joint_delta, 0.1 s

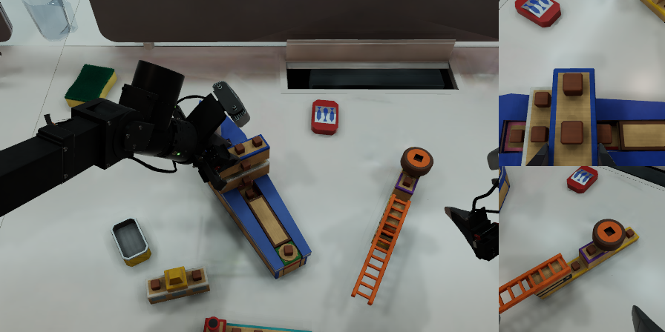R joints -20 66 53 -36 -37 -38, 323 -305 189, 65 40 -64, 53 -85 1, 87. L joints -24 108 83 -23 24 29, 431 36 130, 35 -62 -70, -87 -49 0, 31. Camera -3 -8 719, 57 2 -82, 3 -100 0

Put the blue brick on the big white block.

R500500500500500500501 L503497486511505498469
